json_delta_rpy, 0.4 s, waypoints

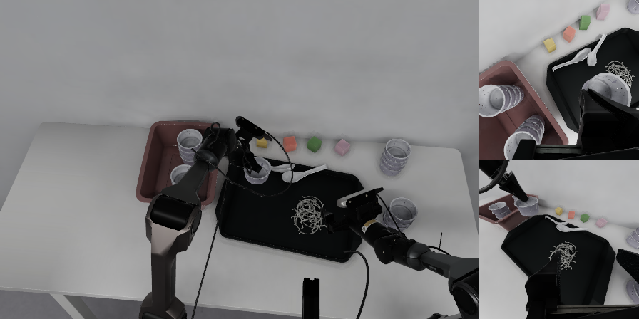R 323 -124 149, 76 39 -51, 46 -89 0, 99. L 443 133 161, 36 -29 -89, -62 -79 0, 5. Camera -322 98 1237, 58 4 -81, 7 -100 0

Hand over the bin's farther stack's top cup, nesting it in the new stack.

{"right": {"position": {"x": -3.9, "y": 46.1, "z": -3.3}, "rotation": {"roll": 0.3, "pitch": -0.2, "yaw": 6.8}, "grip": 1.00}, "left": {"position": {"x": -24.7, "y": -56.6, "z": -3.7}, "rotation": {"roll": -1.0, "pitch": -0.8, "yaw": -10.7}, "grip": 0.00}}
